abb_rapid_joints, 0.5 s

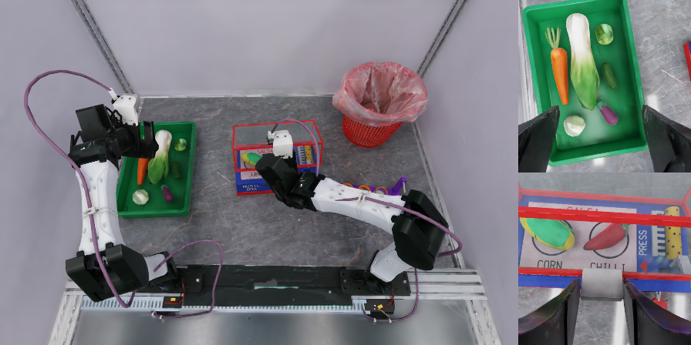R joints 57 90 64 -15 43 27, 303 -25 163, 86 9 -50, 13 -99 6, 41. L joints 19 72 76 -46 18 17, 327 365 258, 76 -9 -64, -13 -99 -1, 81. Camera -159 7 949, 49 3 -87, 1 -100 -3
T_ROB_R: MoveAbsJ [56.6,90.4,63.5,-14.7,42.8,27.0], vmax, fine, tool0;
T_ROB_R: g_MoveTo 41.0;
T_ROB_L: MoveAbsJ [18.8,71.8,75.6,-46.1,18.4,17.3], vmax, fine, tool0;
T_ROB_L: g_MoveTo 81.2;

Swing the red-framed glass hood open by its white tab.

T_ROB_R: MoveAbsJ [49.3,94.3,77.5,-11.7,41.3,19.6], vmax, fine, tool0;
T_ROB_R: g_MoveTo 29.4;
